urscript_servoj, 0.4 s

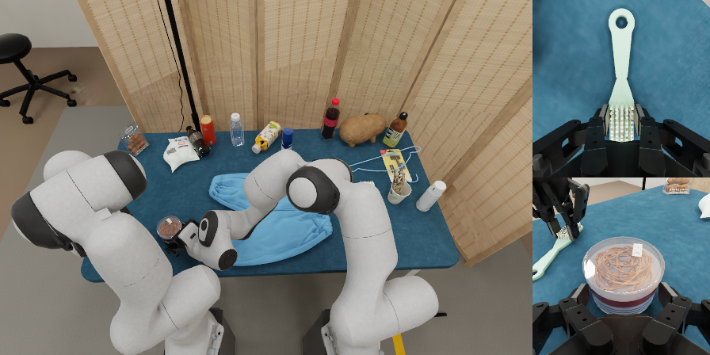R joints 18 53 44 -114 -160 141 87, 325 364 32, 49 69 -53, 82 -57 1, 82. L joints 34 17 8 -148 -9 164 144, 317 558 22, 0 0 -100, -66 75 0, 29. Camera -154 27 1102, 57 0 -82, 1 -100 1
servoj([0.3162, 0.9193, 0.7635, -1.9952, -2.7961, 2.4638, 1.5156]) # right
rq_move(9) # right
servoj([0.6011, 0.2924, 0.1444, -2.5751, -0.1519, 2.8625, 2.5178]) # left
rq_move(167) # left

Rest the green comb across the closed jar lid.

servoj([0.3385, 0.9339, 0.7676, -1.9936, -2.7846, 2.4649, 1.5082]) # right
rq_move(126) # right
servoj([0.5554, 0.0757, 0.2055, -2.6037, -0.0343, 2.6771, 2.4310]) # left
rq_move(254) # left
